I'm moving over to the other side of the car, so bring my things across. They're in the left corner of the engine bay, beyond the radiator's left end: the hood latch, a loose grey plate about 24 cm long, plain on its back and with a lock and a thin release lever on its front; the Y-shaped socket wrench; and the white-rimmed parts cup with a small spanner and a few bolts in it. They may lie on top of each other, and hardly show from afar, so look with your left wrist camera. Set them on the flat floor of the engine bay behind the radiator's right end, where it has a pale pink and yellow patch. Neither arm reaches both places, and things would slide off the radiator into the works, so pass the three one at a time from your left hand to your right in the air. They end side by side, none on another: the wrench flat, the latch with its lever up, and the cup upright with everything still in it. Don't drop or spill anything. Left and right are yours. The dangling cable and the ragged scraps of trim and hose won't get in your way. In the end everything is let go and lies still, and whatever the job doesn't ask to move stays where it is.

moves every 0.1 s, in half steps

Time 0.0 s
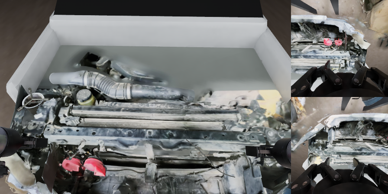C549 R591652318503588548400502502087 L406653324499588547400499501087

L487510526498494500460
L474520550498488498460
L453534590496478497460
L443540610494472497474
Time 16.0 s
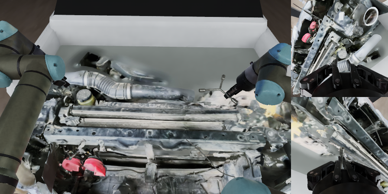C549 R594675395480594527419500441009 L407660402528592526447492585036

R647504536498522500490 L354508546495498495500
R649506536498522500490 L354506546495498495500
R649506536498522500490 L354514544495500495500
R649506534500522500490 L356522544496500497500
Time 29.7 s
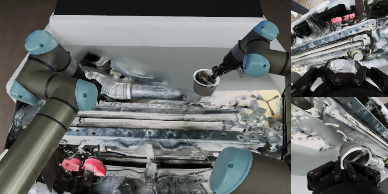C549 R583669421473593526410485460010 L440656385517594531405507530087

R615514550500534500490 L393508551487432495500
R611530553500534500490 L395510551487432495500
R607540553502534500490 L393510549487432495500
R595554553500530500490 L395510549487432495500
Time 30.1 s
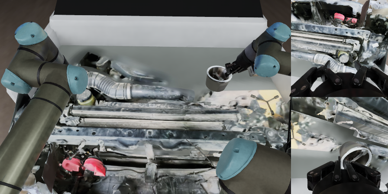C549 R602675430479593531403485479010 L421657394507596528402511487087

R583558550500528500490 L393508549487432495500
R570568548500526500490 L395510549487432495500
R564574545502524500490 L393510549485432496500
R552584544500522500490 L395510549485432496500
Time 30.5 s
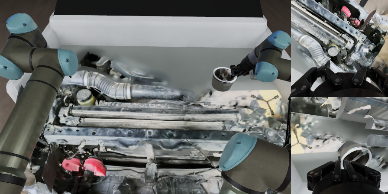C549 R615687439484592535401485495010 L402659403499598521417511446087

R546590543500520500490 L393510551487432495500
R537592542500520500490 L397514549487430495500
R535592540500518500490 L397518549487430495500
R533596538500518500490 L417540544489436495500
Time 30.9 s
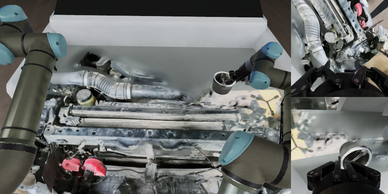C549 R621703446489592536401485507010 L384661412495599512448507415087

R533596538500518500490 L433560542492440497500
R526580533500516500490 L462588535494448499500
R521570526500512500490 L476598531494454499500
R512534515500506500490 L497614525496464498500
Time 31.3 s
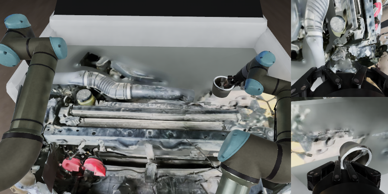C549 R626716451492593537402485516010 L377674417494600506475505403087

R505516507 L507620521498468498500
L518624518500472500500
L522622515500474500500
L524618515500476500500
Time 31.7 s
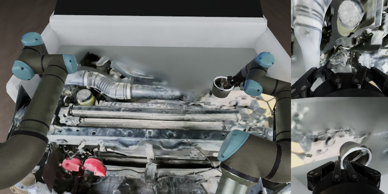C549 R626718452492592537403485517010 L380698421493600504495504400087

L524620513498476500500
L520600512500480500500
L513582510500484500500
L507544505500492500500
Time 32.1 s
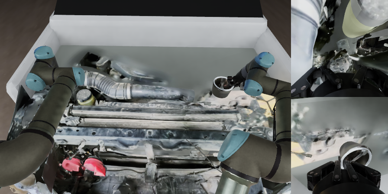C549 R626718452492592537403485517010 L383714423493600504507504400087

L502522502
hold
hold
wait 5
R500518500500496500490 L501526506
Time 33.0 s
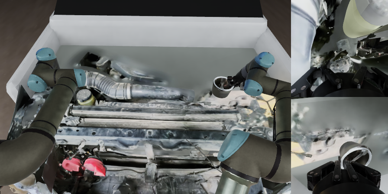C549 R626718452492593537403485517010 L383716423493600503508504400087

R498538500500492498490 L503552510
R498552500502490498490 L503572512
R500554498500490500490 L503570510
R500540498500494500490 L501562506
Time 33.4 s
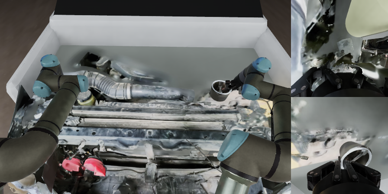C549 R626727452491592537402486511010 L384728425493600503508504400087

R502528500 L498554504
R502518500 L498550500
R502520500 L496550502
R500516498 L496542500
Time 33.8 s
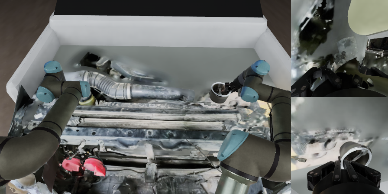C549 R626730452491593537402486510010 L383737426493600503508504400087

R502508500 L498534500
R502502500500498500522 L498528498
R502500500500498500522 L498528500
R500500498500498500522 L498518500500502500460
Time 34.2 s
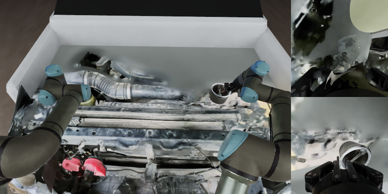C549 R626731452490593537401486509026 L383742426493600503508504400087

R502500498500500500512 L500508500500502500460
L500502498500500500460
R502496500 L502498498500500500460
L502496500500500500460
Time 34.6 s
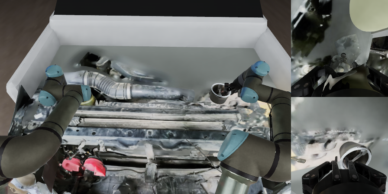C549 R626731452490593537401486510032 L383742426493600503507504400073

L502496500500498500460
L502496500
hold
hold
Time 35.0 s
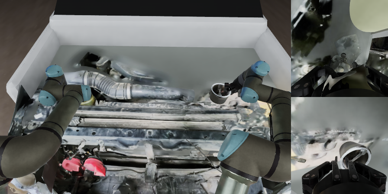C549 R626731452490593537401486509032 L383742426493600503508503400072

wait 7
R502474498 L492480499
R501446494 L483460496
R496418486500498500500 L473440493
R491410479500496500500 L471438491
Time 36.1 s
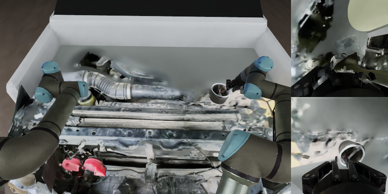C549 R626721450490593536401486509032 L380735425493600503508504400072

R477398462498488498500 L464428488
R466390450498484498500 L460422485
R456386439498480496500 L460416483500504500490
R452388437498480496500 L466416484500508500490
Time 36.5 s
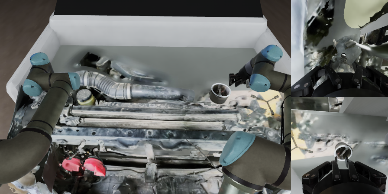C549 R621704443488593535401487501032 L374722423493600503507504400072

R450390436496478497500 L474406481500518500490
R448392436496478497500 L477396481500526500490
R440398435496476497500 L487386477500538500490
R433400434496474497500 L493384477500544500490
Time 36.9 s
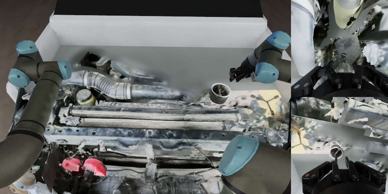C549 R611682430486594530402490485032 L370701419493600505488504401072

R423410431496472497500 L497382476500548500490
R417416430495472495500 L497382476500548500490
R407424429495470495500 L505388477500548500490
R403432429493468495500 L515394474500550500490
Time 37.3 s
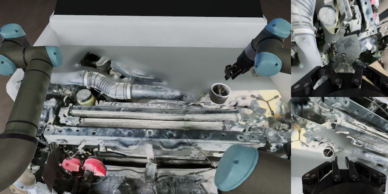C549 R596667417484595525406492468032 L370680415495600507459504409072

R397444430493466495500 L537416473502550500490
R393450428495464495500 L555430473504552500490
R391454429495464495500 L585460471504552498490
R389456429493464495500 L603476471506552497490
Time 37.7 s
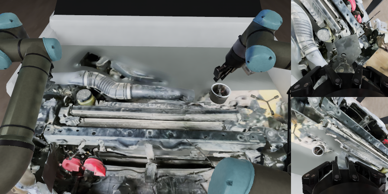C549 R577657404482597518415493448032 L382668410498599510432506427072

R389456431493466493500 L621496469506552497490
R389454431495466493500 L625502469508552497490
R391454429495466495500 L629506468506552497490
R391456429493464495500 L629506468506552497490
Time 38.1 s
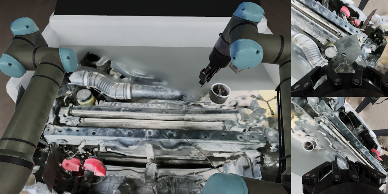C549 R557649391483598510427494431032 L404668405504599514412510453072

R391454431493464495500 L629506470506552497490
R389454431495464493500 L629506470507552495490
R391454431495466495500 L629506470507550495490
R393456430495466495500 L629506468508550497490
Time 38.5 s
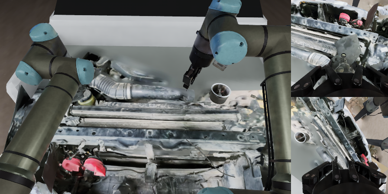C549 R537641379485599503444494417032 L428669399511598516402514484072

R415462444496472497500 L629508468506552497490
R432472458498478496500 L629508468506552497490
R467488480498490498500 L629506470506552497490
R485498492 L629506468508550497490
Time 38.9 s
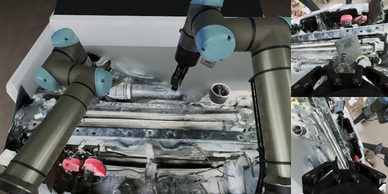C549 R526636372486599500454494411032 L448669394517597516402515512072

L629506468508552497490
L629508468506552497490
L629506470506552497490
L629508470506550497490
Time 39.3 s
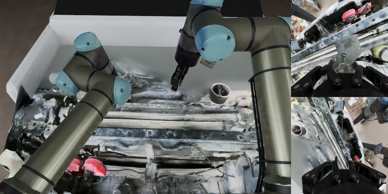C549 R526637372486599500454493411032 L475670388525596513413516547072

L629508470507550495490
L631510470506552497490
L629508470506552497490
L627508470506550497490
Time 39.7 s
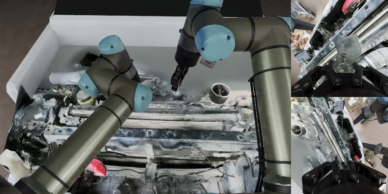C549 R526637372486599499454493411032 L495670383529595509431515570072

L602508476506540497490
L578508482504530498490
L539506491502516500490
L518506496500506500490
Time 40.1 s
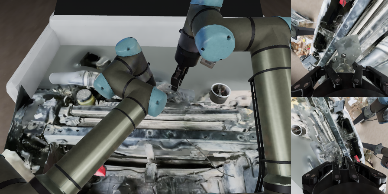C549 R526637372486599499454493411032 L511671379532594505447513584072

L500504500
L500504500
L500504500
L500504500
L500504500
L500504500
hold
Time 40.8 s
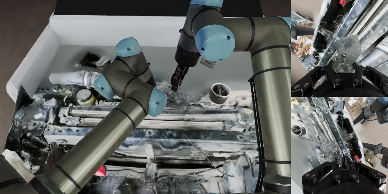C549 R526637372486599499454493411032 L511671379532595505447513584072

hold
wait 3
R495512495510498497500
R491526489517496494500
R489540489519496494500
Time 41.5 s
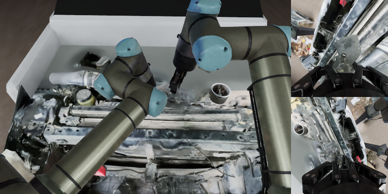C549 R526639371488599504455498411032 L511672379532595505447513584072

R489542493514498496500
R492544501
R494544501
R497538504
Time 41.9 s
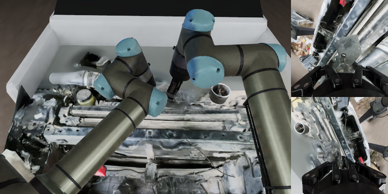C549 R524648371490599510456504410032 L511672379532595505447513584072

R496534502
R498518500500500500468
R498508498500500500468
R500500498500500500470
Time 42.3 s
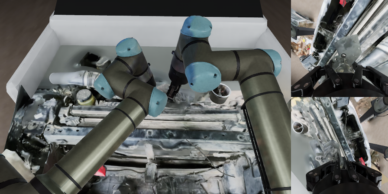C549 R524651371490599510456504410014 L511672379532595505447513584072

R500500498500500500485
R500500500500500500495
R500500500500500500495
R500500500500500500495 L500500500500500500515
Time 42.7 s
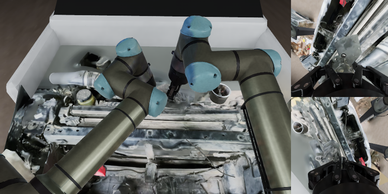C549 R524651371490599510456504410005 L511672379532595505447513584072

L500500500500500500515
L500500500500500500515
L500500500500500500511
L492480499
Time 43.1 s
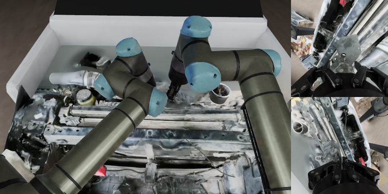C549 R524651371490599509456504410005 L511671379532595505447513584087

L486460498
L477440495
L475438495
L456442487
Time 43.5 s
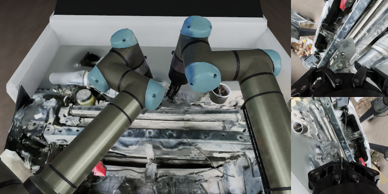C549 R524651371490599509456504410005 L507662379532595505447514584087

L441446481
R526502513502510500495 L422452473
R554504528502520502495 L416456472
R590508545502534502495 L424464475
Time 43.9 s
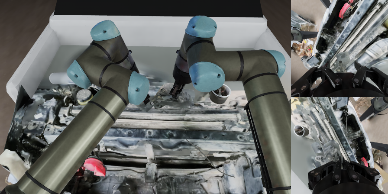C549 R529652374490599511449505414005 L494654374532594505447513584087

R601508552504538503495 L439470479
R610510557504542503495 L466484488
R610510557504542503495 L485494494
R608512557504542503495
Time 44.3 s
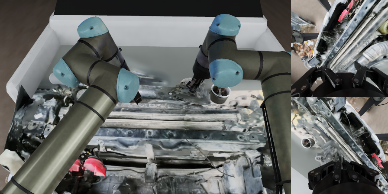C549 R549654384491598516429505430005 L488651372532594505447513584087

R608510557504542503495
R610508557504540503495
R612508557505540505495
R610508557504540503495
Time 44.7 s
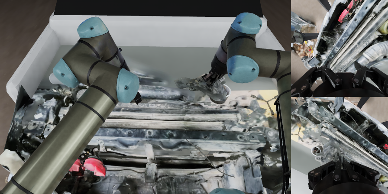C549 R566655393494598520415505448005 L488651372532594505447513584087

R610510557504542503495
R610510559504542503495
R612510557506542503495
R610510557504542503495
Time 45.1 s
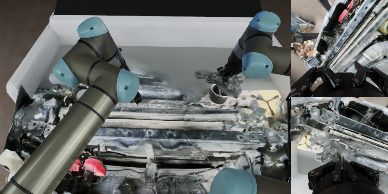C549 R585657403497597524404504472005 L488651372532594505447513584087

R610510557504542503495
R610516557505542505495
R607522555504542503495
R606534556504542503495
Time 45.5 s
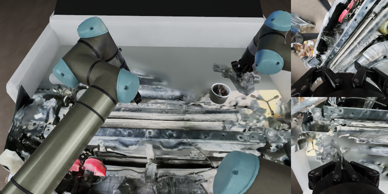C549 R605659413501596527400502498005 L488651372532594505447513584087

R601542554504542503495
R593558549504542503495
R582562546504540503495
R569572540504536503495
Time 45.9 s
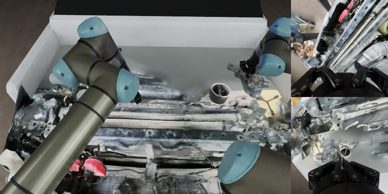C549 R621669423507596529403500524005 L488651372532594505447513584087

R563576537504534503495
R552586532504532503495
R548592530502530502495
R539596525502528502495
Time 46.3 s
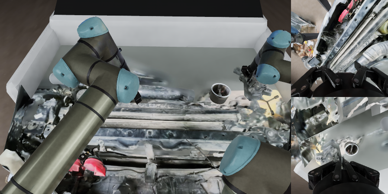C549 R632685430511595530411497545005 L488651372532594505447513584087

R535596524502526502495
R531600520502526504495
R531600520502526504495
R528588517502522502495
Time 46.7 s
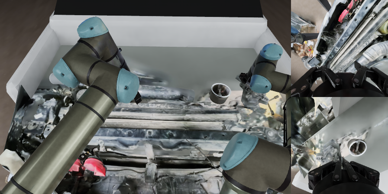C549 R637702434514595529419494559005 L488651372532594505447513584087

R524572515502518502495
R515540508500510500495
R506520503
hold
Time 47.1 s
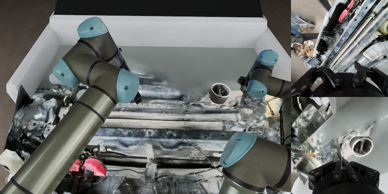C549 R640709435516594529423494564005 L488651372532594505447513584087

hold
hold
R500522500
R500544498
R502562498500502502495
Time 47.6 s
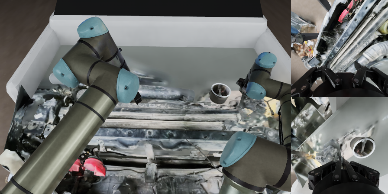C549 R640714435516594529423494564005 L488651372532594505447513584087

R502562498
R502550500
R502538498
R502526498
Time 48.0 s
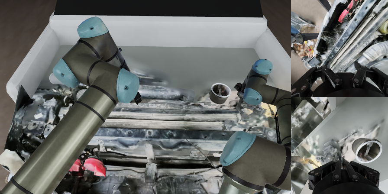C549 R639722435516595529424493564005 L488651372532594505447513584087

R502524498
R502514500
R502508500
hold
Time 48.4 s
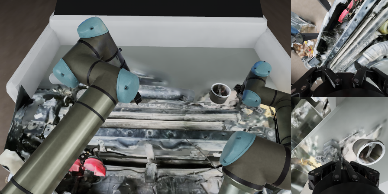C549 R639725435516595529424493564005 L488651372532594505447513584087

hold
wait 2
R502500500500500500531
R502500500500500500531
R502500500500500500530
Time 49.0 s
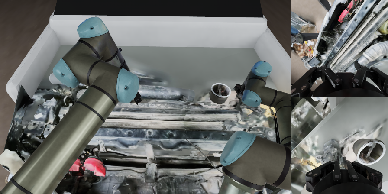C549 R640725435516595529424493564023 L488651372532594505447513584087

R500500500500500500518
R495474493500500500506
R492446487
R490416481
